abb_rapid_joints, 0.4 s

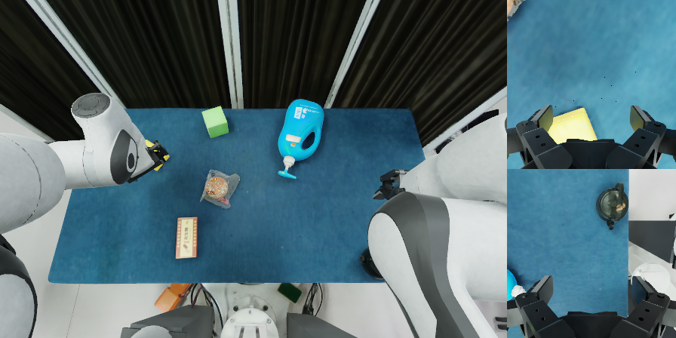R joints 0 -41 0 -154 0 113 44, 330 -248 301, 0 1 -100, -100 -2 0, 85. L joints 3 10 7 -140 0 151 104, 483 335 87, 1 3 -100, -65 76 1, 85. Camera 193 1 835, 39 3 -92, 7 -100 0
T_ROB_R: MoveAbsJ [0.2,-40.6,-0.1,-153.9,0.2,113.3,44.0], vmax, fine, tool0;
T_ROB_R: g_MoveTo 84.9;
T_ROB_L: MoveAbsJ [2.7,10.1,6.9,-140.3,0.1,151.4,103.6], vmax, fine, tool0;
T_ROB_L: g_MoveTo 84.6;

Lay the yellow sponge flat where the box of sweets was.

T_ROB_L: MoveAbsJ [3.8,18.5,7.5,-128.0,-4.4,146.3,96.7], vmax, fine, tool0;
